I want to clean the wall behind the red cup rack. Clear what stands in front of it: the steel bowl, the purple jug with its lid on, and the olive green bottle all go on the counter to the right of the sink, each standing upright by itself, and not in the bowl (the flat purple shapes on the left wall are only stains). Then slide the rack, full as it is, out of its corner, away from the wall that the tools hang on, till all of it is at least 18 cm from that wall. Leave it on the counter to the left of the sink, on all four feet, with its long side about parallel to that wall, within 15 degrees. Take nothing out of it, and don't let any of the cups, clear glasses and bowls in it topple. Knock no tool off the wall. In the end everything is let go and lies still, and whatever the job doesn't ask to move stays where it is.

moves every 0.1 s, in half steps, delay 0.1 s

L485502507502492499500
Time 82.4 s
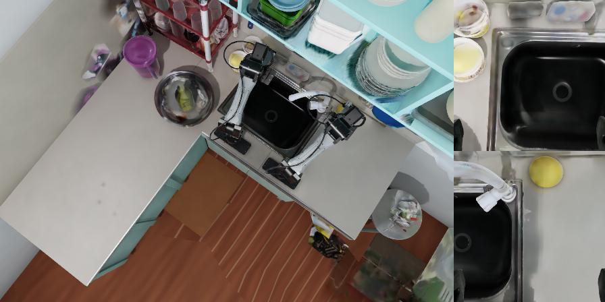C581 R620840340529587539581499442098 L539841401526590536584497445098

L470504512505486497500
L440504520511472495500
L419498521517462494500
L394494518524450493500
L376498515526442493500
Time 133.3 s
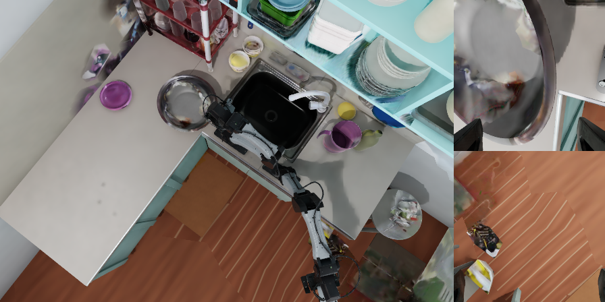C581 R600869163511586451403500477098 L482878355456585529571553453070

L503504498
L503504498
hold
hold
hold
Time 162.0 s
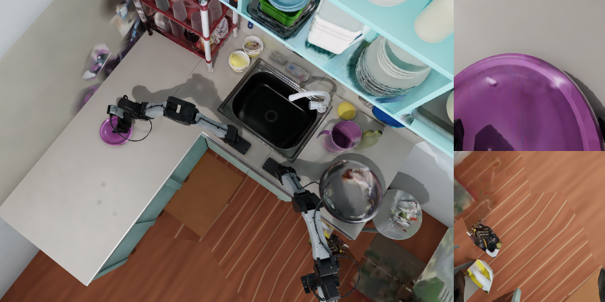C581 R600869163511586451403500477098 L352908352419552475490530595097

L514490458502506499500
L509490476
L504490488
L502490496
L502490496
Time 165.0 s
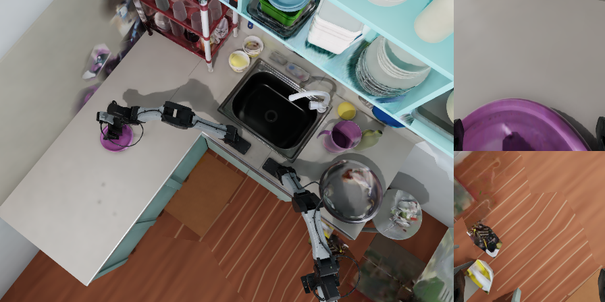C581 R600869163511586451403500477098 L342902342420552468482529594097

L519542432500492496500
L532546426498496492500
L540542419498498489500
L542542411497500488500
L542542411496502486500
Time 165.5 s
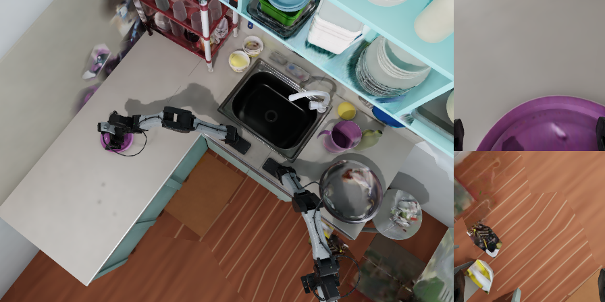C581 R600869163511586451403500477098 L345902328420549465475527593097

L542542418494504487500
L541540421494504487500
L542542423496506486500
L541542421496506486500
L541542421497506488500
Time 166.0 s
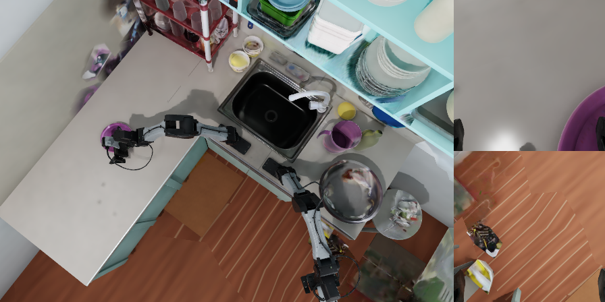C581 R600869163511586451403500477098 L351902310421549464474527593098

L539542429497506488500
L537540438497506488500
L528534457498508489500
L516520472499508494500
L504508491499508498500
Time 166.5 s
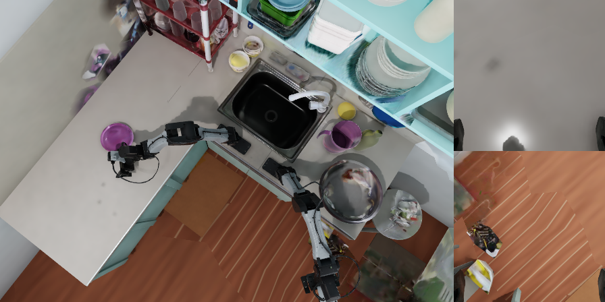C581 R600869163511586451403500477098 L359907294424553462475529592098

L501506502500506500500
L500506507
L500506507
L500504507
L501504506
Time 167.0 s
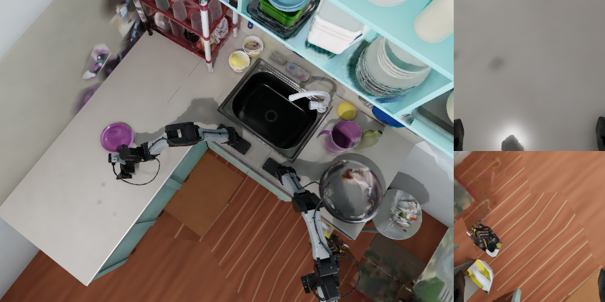C581 R600869163511586451403500477098 L359907293423553464476529593098

L500504504
L500502504
hold
hold
hold
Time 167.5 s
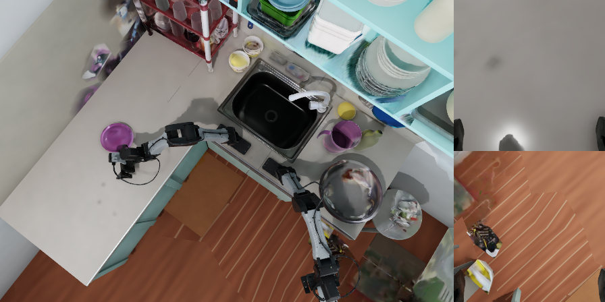C581 R600869163511586451403500477098 L359908294423553465477529593098

L495482508504502500500
L491462512507502500500
L480428524514502501500
L462394530519502505500
L429394557523508512500
L408412587526516512500
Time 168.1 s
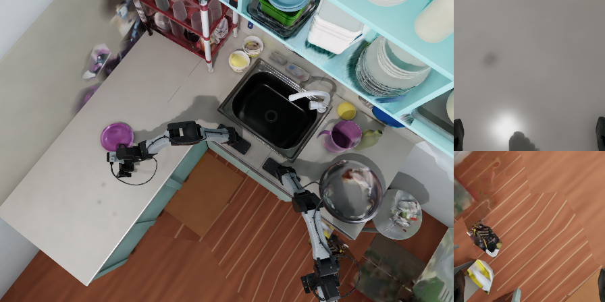C581 R600869163511586451403500477098 L359902296427561469480524595098

L399456615527524507500
L398504625527526498500
L409554628528526488500
L416574628527526483500
L424568621525522487500
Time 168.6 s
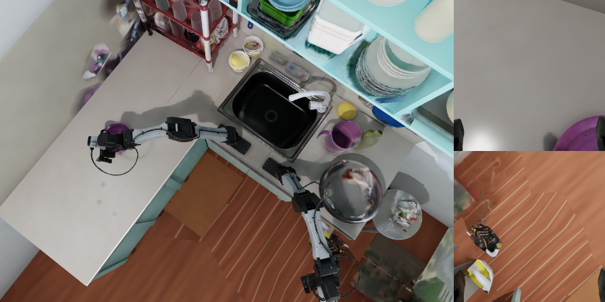C581 R600869163511586451403500477098 L340889317422561490495511599098

L428556616523520491500
L448566583519514493500
L464582552514508496500
L482598525509502492500
L489600513506500491500
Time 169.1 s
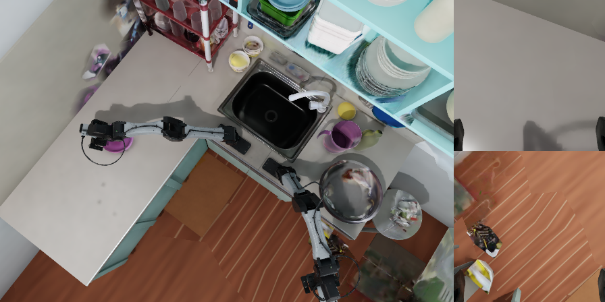C581 R600869163511586451403500477098 L329895334423564505508501600098

L490590506506498494500
L492584507504498495500
L499582505504498491500
L506586506503498486500
L508582505505498485500
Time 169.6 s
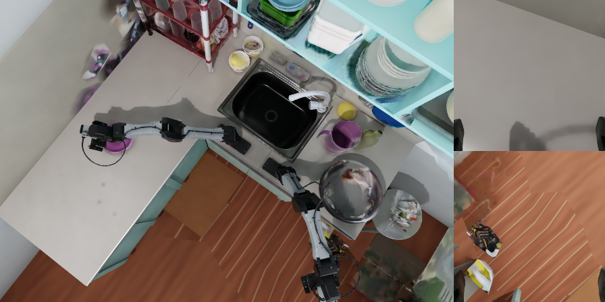C581 R600869163511586451403500477098 L326900334422562506508501600098

L508574505504498488500
L506568506504498488500
L508570505504498488500
L506558506503498489500
L503536505503500493500
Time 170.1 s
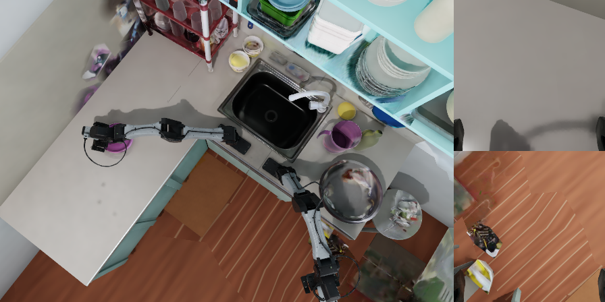C581 R600869163511586451403500477098 L327907334424565506507499600098

L500510504
L498498504
hold
hold
hold
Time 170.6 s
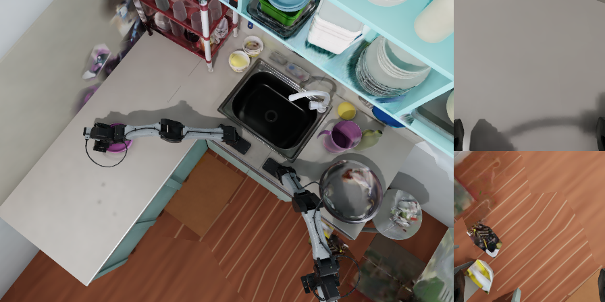C581 R600869163511586451403500477098 L328910334425566507507498600098

hold
L507502503498502497500
L513504502499502494500
L522508501497504488500
L529510498497504483500
L537506492496504482500
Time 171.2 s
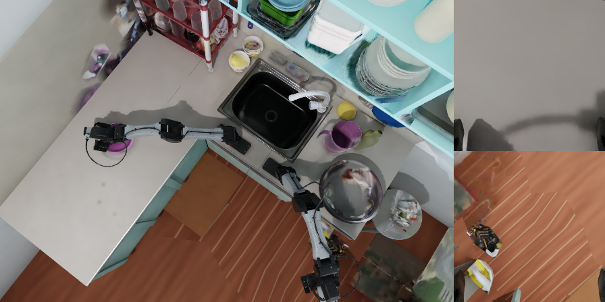C581 R600869163511586451403500477098 L329910335427568508508497600098

L543504486493506481500
L551504480491508477500
L554502477491508477500
L554502477493508476500
L555500471493508476500
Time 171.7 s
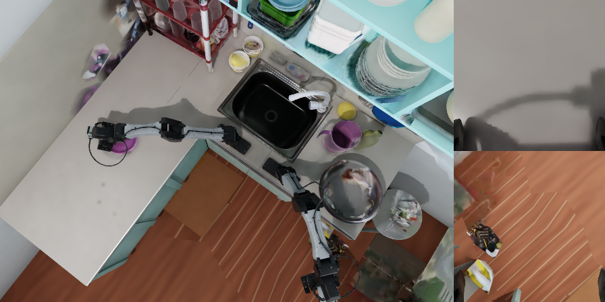C581 R600869163511586451403500477098 L336912336437577510512496599098

L557496463492508479500
L561496458491508477500
L570496453490508476500
L570496453491508477500
L571496455492506479500
